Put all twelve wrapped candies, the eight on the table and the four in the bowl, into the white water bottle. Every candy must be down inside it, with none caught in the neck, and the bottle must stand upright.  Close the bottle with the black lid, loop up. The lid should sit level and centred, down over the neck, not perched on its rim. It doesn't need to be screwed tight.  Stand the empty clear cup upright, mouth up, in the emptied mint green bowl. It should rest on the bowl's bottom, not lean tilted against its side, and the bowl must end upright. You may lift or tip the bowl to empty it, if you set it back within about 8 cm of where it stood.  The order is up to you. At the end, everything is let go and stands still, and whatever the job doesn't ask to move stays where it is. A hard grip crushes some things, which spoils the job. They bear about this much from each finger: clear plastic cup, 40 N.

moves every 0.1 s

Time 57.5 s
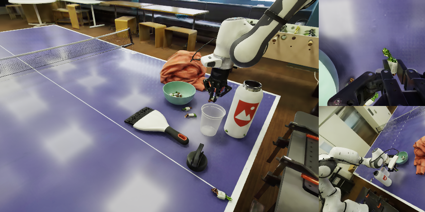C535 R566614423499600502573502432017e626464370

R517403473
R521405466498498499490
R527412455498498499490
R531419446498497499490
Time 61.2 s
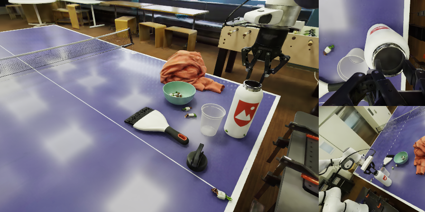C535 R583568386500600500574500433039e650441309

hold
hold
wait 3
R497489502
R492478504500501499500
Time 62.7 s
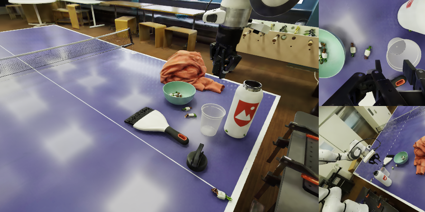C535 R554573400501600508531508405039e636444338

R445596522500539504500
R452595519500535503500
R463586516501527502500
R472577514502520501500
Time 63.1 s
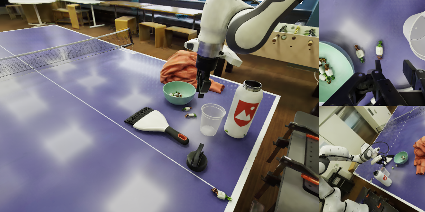C535 R543597405501600507498507400039e624457359

R481561511502512500500
R487547508502506500500
R491530505502503500500
R494518504
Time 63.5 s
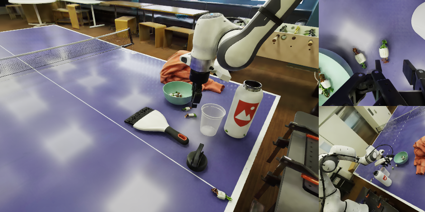C535 R540609407501600507490507401039e617465366

R496511502
R497508501
R498508499
R499509499
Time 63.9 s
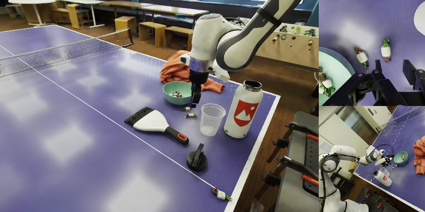C535 R539610408501600508489508401039e617466366

R499509498
R499507498
R499505500
R499502501
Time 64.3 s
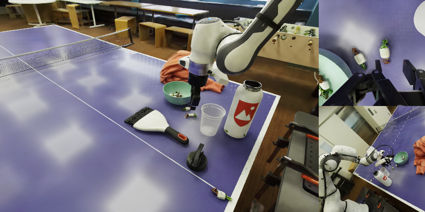C535 R539612407501600509489509401039e615467366

hold
hold
hold
hold
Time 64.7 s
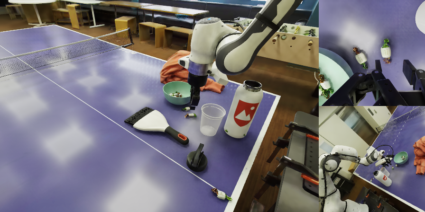C535 R539612407501600509489509401039e615467367

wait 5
R502511501
R503523502499500499500
R503535503
R501542504
R498540504
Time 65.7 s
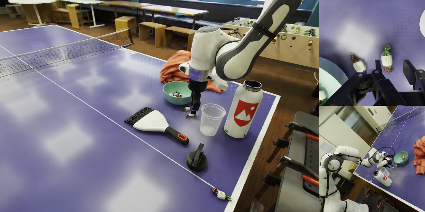C535 R541620408502600508490508401039e613471369

R496534504
R495521504500501500495
R495511504500501500495
R496504504
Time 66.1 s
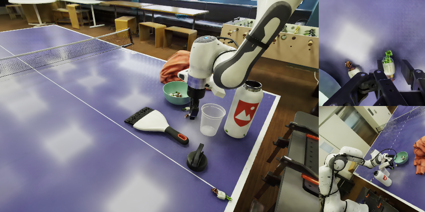C535 R540626408502600507490507401034e610476371

R497501504
R499501503
R499501502
R500501502
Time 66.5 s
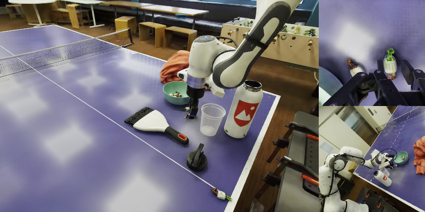C535 R540626408502600508489508401034e610476371

hold
hold
hold
R500501499500500500466
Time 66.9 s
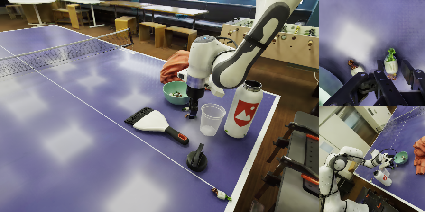C535 R539627409502600508489508401032e609476371

R500500499500500500466
R500500500500500500469
R500500500500500500479
R501499500500500500483
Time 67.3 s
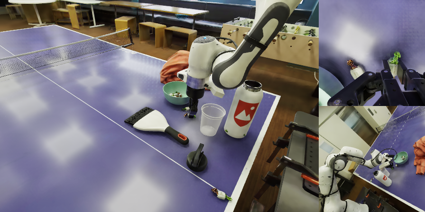C535 R539627409502600508489508401017e609476371

R501500500500500500483
R500500500500500500483
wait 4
R500487499
R500475498
R502450495
R505428490
R513409484498500500490
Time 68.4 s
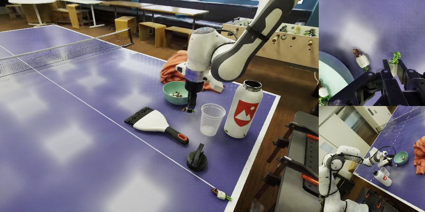C535 R536617410501600509487509401017e612471368

R523399480497498499490
R538398476496498499490
R549402473495497499490
R564413468495497499490
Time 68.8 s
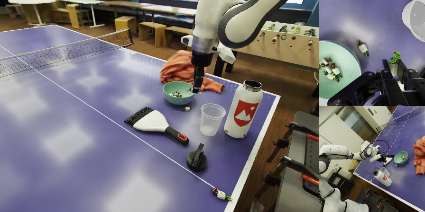C535 R540588406500600505486505401017e625455355

R574422465496497499490
R584432461497497499490
R589438459498497499490
R591450459499497499490
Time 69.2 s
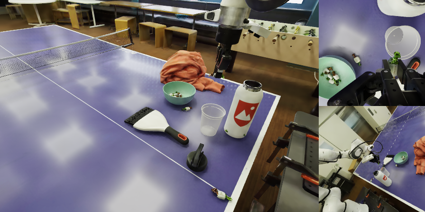C535 R558568397499600500486500401017e639443334

R589459460500497499490
R578483466501497499490
R567503472
R547518479
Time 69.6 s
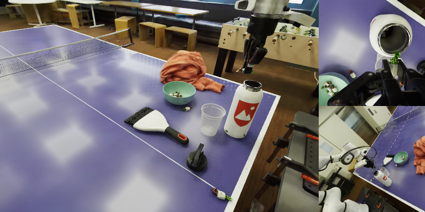C535 R578562389501600500487500401017e649440312

R530526486
R516520493
R508513496
R504507498499498502490
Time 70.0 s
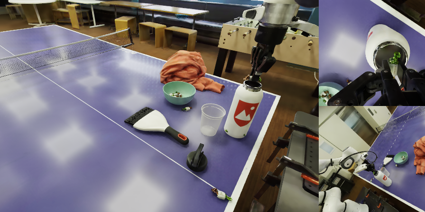C535 R583567386502600500487501401017e650441310

R503504498499498502490
R503504499499498502490
R503504499500497502490
R503504500
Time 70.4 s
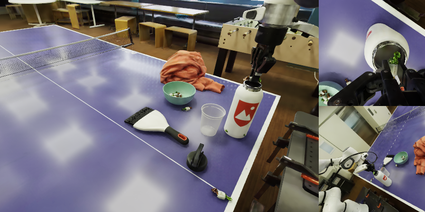C535 R582567386500600500488500401017e650441310

R504502500
R503501501
R502499501
R501498501
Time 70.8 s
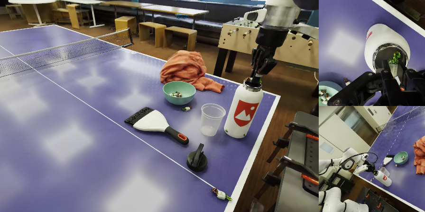C535 R583568386500600500489500401017e650441310

R501498500
R500498499
hold
hold
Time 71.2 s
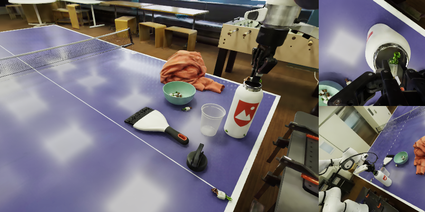C535 R583568386499600500489500401017e650441309

hold
hold
hold
hold
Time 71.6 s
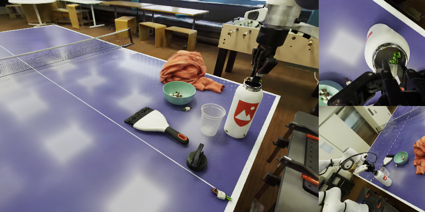C535 R583568386500600500490500401017e650441309

hold
hold
R500500500499501500525
R500500500499501500525
R500500500499501500525
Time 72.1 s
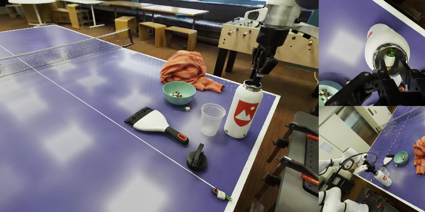C535 R583568386499600500489500401030e650441309

R500500500500500499516
R500500500500500499506
hold
hold
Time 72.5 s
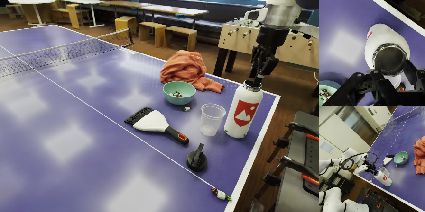C535 R583568386499600500489500401041e650441309

hold
hold
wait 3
R496491494
R493483487
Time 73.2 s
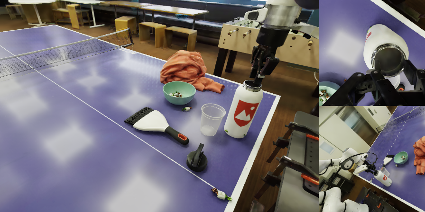C535 R583567385500600500489500401041e650441308

R482486466500502500500
R472491447501503501500
R463504428500505501500
R461515418501506501500
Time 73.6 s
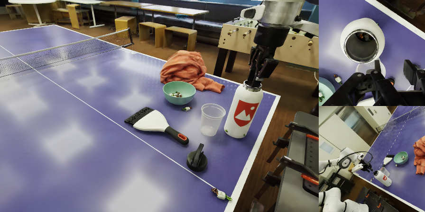C535 R574566371501600499487500401041e651442303

R464527415500508501500
R465534418501510502500
R465541423501510503500
R464546425500511503500
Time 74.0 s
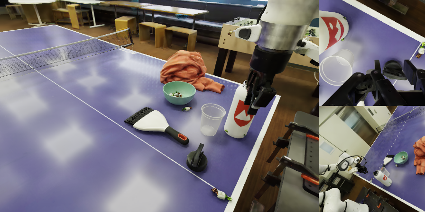C535 R564574347503600502479503402041e649442301

R463553427498511503500e457496550
R462557428497510503500e444499577
R464564434496509503500
R464568437493508503500
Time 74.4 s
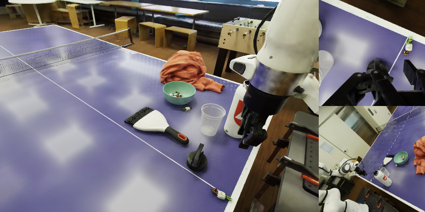C535 R557586331502600508472508404041e641441311

R471557449491507502500e429525599
R476559456490506501500e428534584
R481562464490506500500
R486555474492504500500
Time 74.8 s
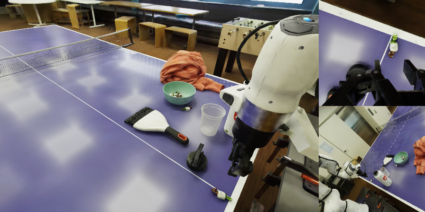C535 R550602320499600504466504406041e622448336

R491548480494503499500
R494533486496501499500
R495519491
R496510493
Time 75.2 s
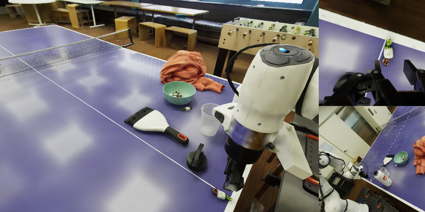C535 R548611317501600500465501407041e613455342

R498505495
R500504496
R501505496
R501504496
